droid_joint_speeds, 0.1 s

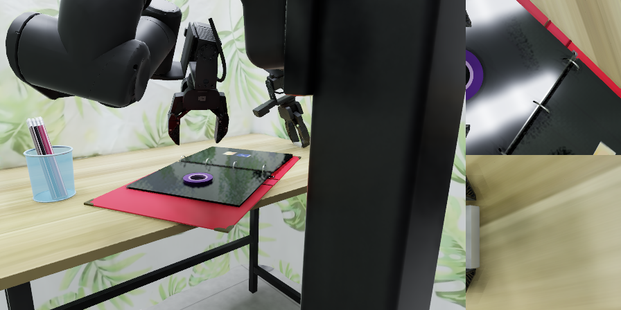R joints -98 -50 142 -103 -47 61 22, 345 -447 10, -10 -37 -92, 96 -27 1, 62. L joints 19 33 -26 -150 86 71 79, 196 75 105, 44 -18 -88, -39 -92 0, 86. Camera -480 479 269, 78 -58 -24, -60 -80 0

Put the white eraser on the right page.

[-0.01, 0.00, 0.01, 0.01, 0.00, 0.00, 0.02, 0.58, 0.00, 0.00, 0.00, 0.00, 0.00, 0.00, 0.00, 0.20]
